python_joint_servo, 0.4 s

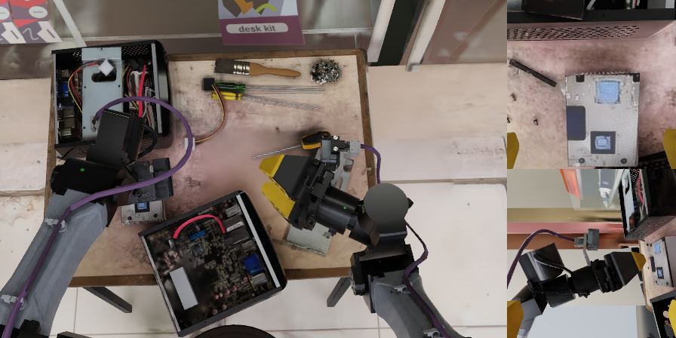R joints 13 79 22 50 -53 87, 288 -32 177, 41 91 -8, -8 -5 -100, 92. L joints -10 84 55 -46 -6 -20, 296 195 84, 29 6 -96, 18 -98 -1, 92. Camera 54 -22 1052, 27 1 -96, 6 -100 0
right.servo_j([0.219, 1.375, 0.379, 0.871, -0.931, 1.517])
right.gripper.move(0.092)
left.servo_j([-0.179, 1.457, 0.963, -0.804, -0.113, -0.345])
left.gripper.move(0.092)

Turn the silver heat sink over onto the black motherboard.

right.servo_j([0.210, 1.405, 0.397, 0.982, -0.988, 1.564])
right.gripper.move(0.093)
left.servo_j([-0.186, 1.462, 0.985, -0.762, -0.126, -0.367])
left.gripper.move(0.093)
